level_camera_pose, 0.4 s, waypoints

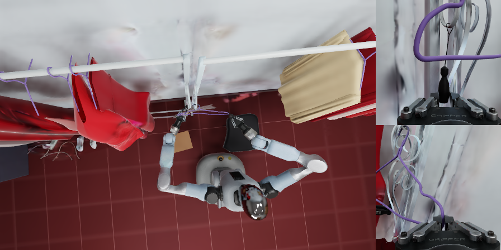R 301 1216 146, -68 17 72, 67 -27 69, 6. L -1 1376 214, 47 0 88, 88 -1 -47, 19. Camera 2154, 1 100 5, 100 -1 0
R575804286432517572567473569006 L500844303547500588588499453019

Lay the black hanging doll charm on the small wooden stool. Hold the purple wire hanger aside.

R580790287435529570560463571000 L500844303547500588588500453013
